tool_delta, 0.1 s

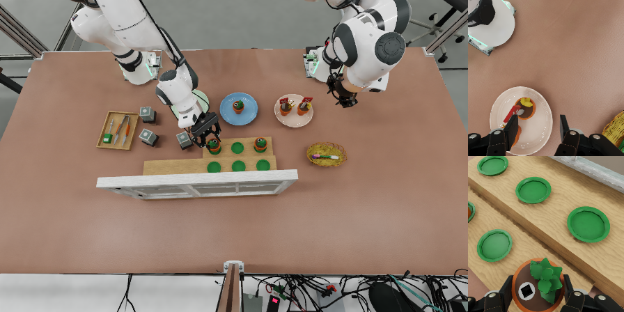R -110 853 359, 38 83 -41, -74 0 -67, 60. L 393 693 495, 11 95 29, 53 19 -83, 54. Camera 935, -2 94 33, 100 2 0

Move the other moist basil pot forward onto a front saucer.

R499501503500500500485 L500500500500500500501
